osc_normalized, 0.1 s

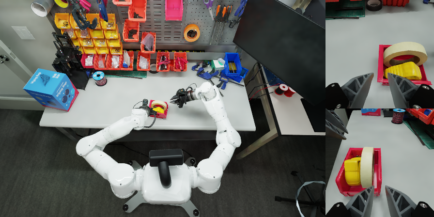R 543 -77 109, 17 77 -62, 98 -21 1, 18. L 476 93 127, 63 -15 -76, -22 -98 1, 23. Camera -119 27 1193, 49 -3 -87, -5 -100 0

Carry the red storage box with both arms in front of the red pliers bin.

[0.007, 0.023, -0.062, 0.000, 0.000, 0.000, 0.58, 0.027, -0.001, -0.053, 0.006, -0.003, 0.000, 0.46]
